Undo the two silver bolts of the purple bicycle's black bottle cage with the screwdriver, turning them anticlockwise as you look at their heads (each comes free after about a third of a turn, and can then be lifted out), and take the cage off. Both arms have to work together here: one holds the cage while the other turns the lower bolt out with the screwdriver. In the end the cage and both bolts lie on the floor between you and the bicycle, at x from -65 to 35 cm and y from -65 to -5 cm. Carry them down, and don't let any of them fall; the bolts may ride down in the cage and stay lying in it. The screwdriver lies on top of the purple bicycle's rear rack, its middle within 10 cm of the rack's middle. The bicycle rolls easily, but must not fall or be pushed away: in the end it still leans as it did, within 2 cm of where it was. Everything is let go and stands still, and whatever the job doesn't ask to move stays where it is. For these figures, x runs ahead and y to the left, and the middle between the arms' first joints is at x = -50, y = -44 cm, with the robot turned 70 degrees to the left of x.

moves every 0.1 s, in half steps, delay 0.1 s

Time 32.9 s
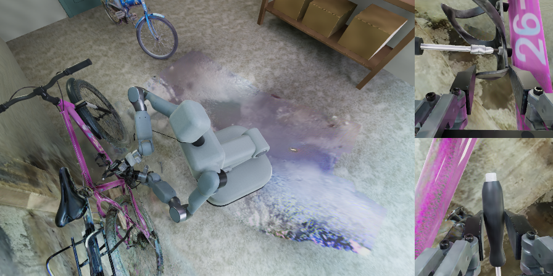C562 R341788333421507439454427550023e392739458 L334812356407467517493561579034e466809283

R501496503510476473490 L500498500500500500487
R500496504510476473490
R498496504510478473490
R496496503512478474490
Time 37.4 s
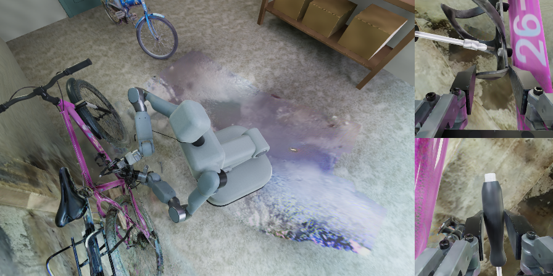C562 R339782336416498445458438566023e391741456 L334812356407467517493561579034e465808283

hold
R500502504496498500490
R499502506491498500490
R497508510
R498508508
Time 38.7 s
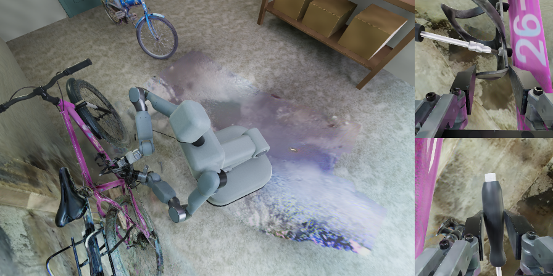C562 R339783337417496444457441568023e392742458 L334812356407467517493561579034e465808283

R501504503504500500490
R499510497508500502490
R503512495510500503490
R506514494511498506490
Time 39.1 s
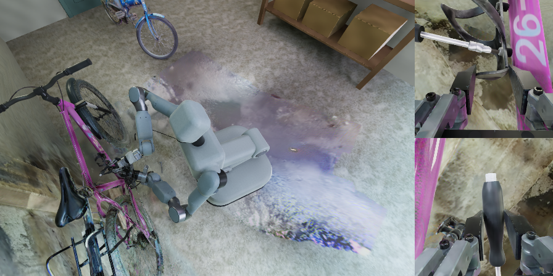C562 R339783337417497444458438566023e392742458 L334812356407467517493561579034e465808283

R506514494511498506490
R503514495510500503490
R500512496508500502490
R502514496508500502490
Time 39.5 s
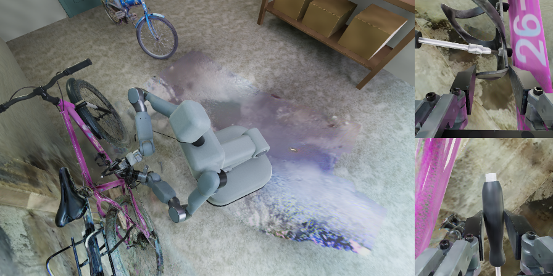C562 R340785335418498443459432561022e390741456 L334812356407467517493561579034e465808283

R505516496510500503490
R504514497507500504490
R500510500
R496508503
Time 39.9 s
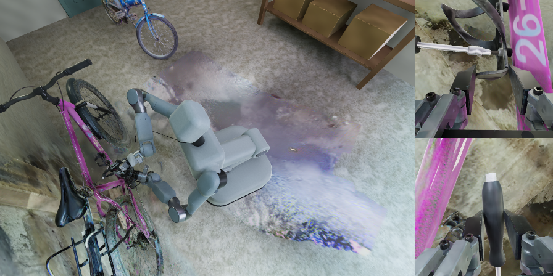C562 R341787334419498442461428558022e390741454 L334812356407467517493561579034e465808283

R498506504
R498506504
R498506504
R498506504
R498506504
R498506504
R498506504
R498506504
R499498502499502497490
R498492499496502495490
R498482499488502493490
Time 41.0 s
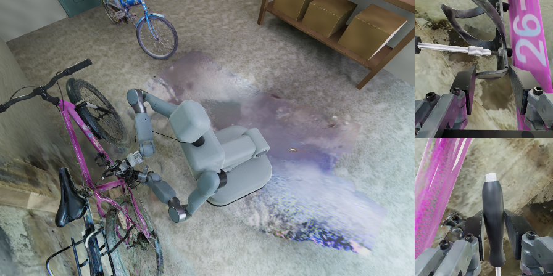C562 R341786334418498443461429558022e390741454 L334812356407467517493561579034e465808283

R499472502482502490490
R501474503481500492490
R498476504482500495490
R499486502490500497490
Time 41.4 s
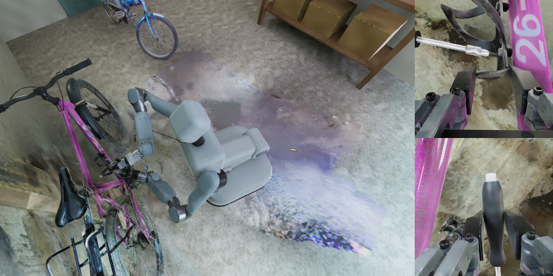C562 R340784335417498444458438566022e391742456 L334812356407467517493561579034e465808283

R500488500
R504488497
R505488496
R504488493
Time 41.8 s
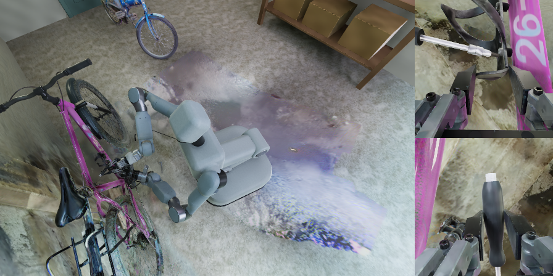C562 R339783336417498445457440567022e391742457 L334812356407467517493561579034e465808283

R504490493
R503490495
R503490495
R503492495
R502496496
hold
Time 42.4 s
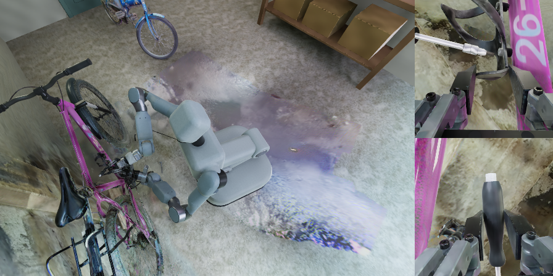C562 R339782336417497444457440568022e391742457 L334812356407467517493561579034e465808283

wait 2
R498502504
R497506505504500502490
R497510510
R497510510
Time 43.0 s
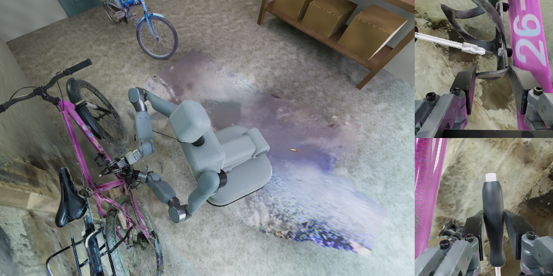C562 R340782336417496444457440567022e391742457 L334812356407467517493561579034e465808283

R496508507
R497506505
R496506507
R497504505
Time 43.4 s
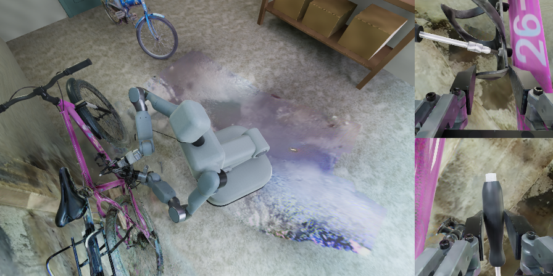C562 R339783337417496444458439567022e392742458 L334812356407467517493561579034e465808283

R497502505
R495502504
R497502505
R499502506
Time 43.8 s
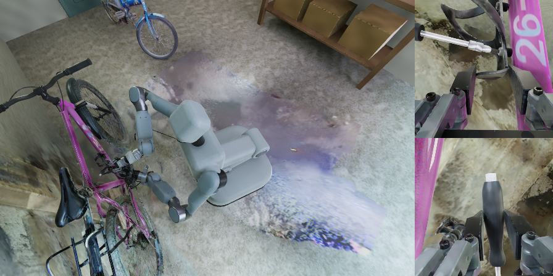C562 R339783337417496444457439567022e392742458 L334812356407467517493561579034e465808283

R499506502504500502490
R499510497507500504490
R503514495512500504490
R507516495512500504490
